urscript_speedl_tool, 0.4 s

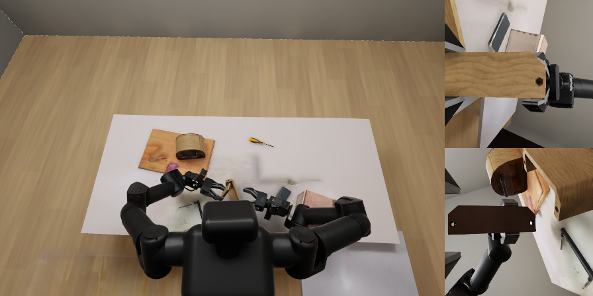R 81 1162 242, -93 15 34, -38 -30 -88, 65. L -21 1231 267, 90 22 -37, -30 -28 -91, 48. Camera 1375, -2 92 40, 100 2 0

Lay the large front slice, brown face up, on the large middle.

speedl(in_tool([0.001, 0.000, -0.002, -0.01, 0.00, -0.01]), a=5) # right
rq_move(96) # right
speedl(in_tool([0.079, 0.017, 0.096, -0.19, 0.76, -0.04]), a=5) # left
rq_move(174) # left
